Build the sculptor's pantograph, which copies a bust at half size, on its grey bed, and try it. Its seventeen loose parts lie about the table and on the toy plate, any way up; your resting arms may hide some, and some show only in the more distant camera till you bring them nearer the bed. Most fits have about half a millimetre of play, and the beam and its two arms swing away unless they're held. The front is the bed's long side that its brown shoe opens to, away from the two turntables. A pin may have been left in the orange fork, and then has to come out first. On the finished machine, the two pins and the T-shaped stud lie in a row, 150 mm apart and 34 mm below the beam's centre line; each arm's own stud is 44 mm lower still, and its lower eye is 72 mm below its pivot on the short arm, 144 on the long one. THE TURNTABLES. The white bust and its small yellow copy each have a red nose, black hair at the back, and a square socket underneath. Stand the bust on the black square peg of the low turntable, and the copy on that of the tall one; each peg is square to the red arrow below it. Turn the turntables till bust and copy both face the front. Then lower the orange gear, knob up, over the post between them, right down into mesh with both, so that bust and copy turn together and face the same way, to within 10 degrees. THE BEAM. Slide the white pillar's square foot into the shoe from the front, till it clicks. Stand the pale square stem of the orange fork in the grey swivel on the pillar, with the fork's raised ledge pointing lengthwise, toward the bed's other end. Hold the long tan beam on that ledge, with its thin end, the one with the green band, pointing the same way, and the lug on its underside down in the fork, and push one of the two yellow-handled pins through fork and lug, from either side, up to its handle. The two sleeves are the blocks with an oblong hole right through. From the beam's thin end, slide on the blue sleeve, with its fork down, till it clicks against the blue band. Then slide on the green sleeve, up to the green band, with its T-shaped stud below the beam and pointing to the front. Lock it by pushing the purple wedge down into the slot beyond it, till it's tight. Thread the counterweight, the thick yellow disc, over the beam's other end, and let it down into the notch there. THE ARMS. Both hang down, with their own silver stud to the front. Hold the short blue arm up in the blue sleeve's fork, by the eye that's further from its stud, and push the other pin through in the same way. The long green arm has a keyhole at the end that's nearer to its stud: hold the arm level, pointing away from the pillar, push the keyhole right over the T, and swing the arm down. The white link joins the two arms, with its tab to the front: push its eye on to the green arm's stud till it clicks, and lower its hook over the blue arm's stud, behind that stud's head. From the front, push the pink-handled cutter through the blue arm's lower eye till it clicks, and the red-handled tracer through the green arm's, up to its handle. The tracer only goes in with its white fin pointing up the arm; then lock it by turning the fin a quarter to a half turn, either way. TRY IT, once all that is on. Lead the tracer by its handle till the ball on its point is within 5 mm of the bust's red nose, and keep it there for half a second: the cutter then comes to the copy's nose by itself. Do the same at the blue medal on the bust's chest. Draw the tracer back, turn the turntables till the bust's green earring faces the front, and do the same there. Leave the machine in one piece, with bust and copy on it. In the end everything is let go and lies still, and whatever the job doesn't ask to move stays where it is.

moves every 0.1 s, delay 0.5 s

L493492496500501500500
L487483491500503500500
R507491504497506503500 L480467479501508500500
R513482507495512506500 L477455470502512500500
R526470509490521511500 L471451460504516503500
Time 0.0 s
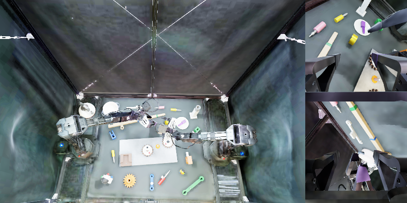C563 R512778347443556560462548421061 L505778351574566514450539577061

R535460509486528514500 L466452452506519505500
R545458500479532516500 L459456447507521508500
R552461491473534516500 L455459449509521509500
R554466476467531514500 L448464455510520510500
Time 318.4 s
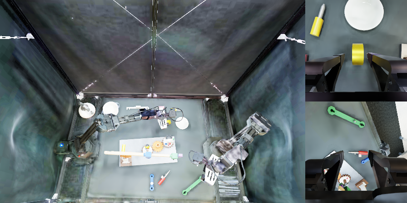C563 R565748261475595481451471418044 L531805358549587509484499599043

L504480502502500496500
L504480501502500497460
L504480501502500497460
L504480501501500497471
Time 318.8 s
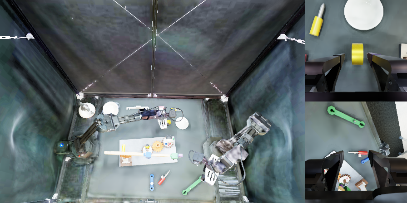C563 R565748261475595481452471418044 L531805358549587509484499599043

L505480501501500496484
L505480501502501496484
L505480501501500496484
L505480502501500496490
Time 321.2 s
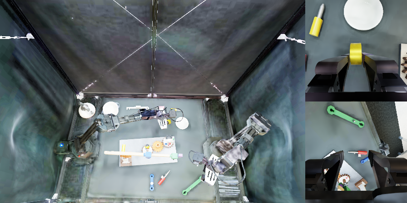C563 R564748261475595481452470417044 L531805358549587509484499599017

L503480503502500497490
L503480503502500496490
L503480502502500496490
L503480502501500497490
L503480502501500497490
L504479502501500496490
L504480502502500496490
L503469503502500497490
L504456503502500496490
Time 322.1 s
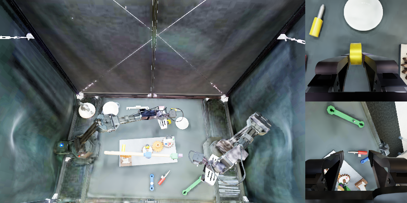C563 R564748261475595481452471417044 L531805358549587509484499599017

L502443503501500496490
L502429504501499495490
L480423505495495499490
L459425503490491504490
L439435502485488509490
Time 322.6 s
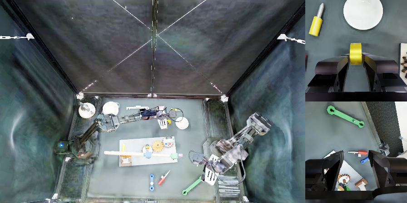C563 R564748261475595481452471417044 L531805358547588508484499599017

L427447499482486512490
L422457491480487514490
L422461484480488514490
L424461478480489513490
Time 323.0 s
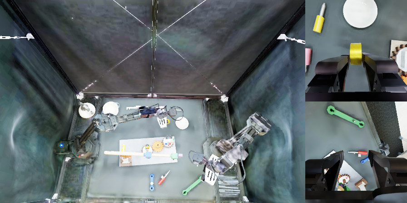C563 R564748261475595481452471417044 L526795356541591504482504598017

L425462474480489514490
L427462470480490514490
L428462468480491513490
L429461466479491513490
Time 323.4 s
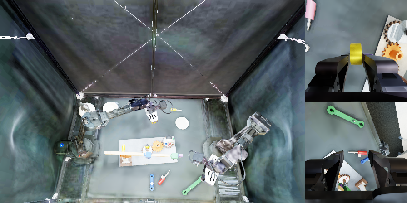C563 R564748261475595481452470417044 L498784353520597484461523589017

L430460463478492514490
L434461463479493513490
L437462463480494512490
L446465467482495510490
